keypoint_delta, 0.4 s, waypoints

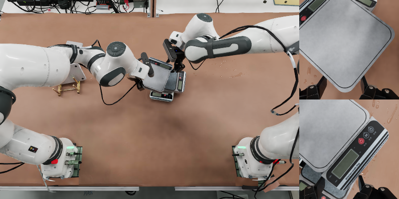R 121 900 550, -32 94 -11, -35 -1 94, 65. L -49 876 439, 21 97 10, 34 3 -94, 65. Camera 1036, 0 93 36, 100 0 0

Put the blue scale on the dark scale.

R496503528510494486489499466 L559509535535490516507494514
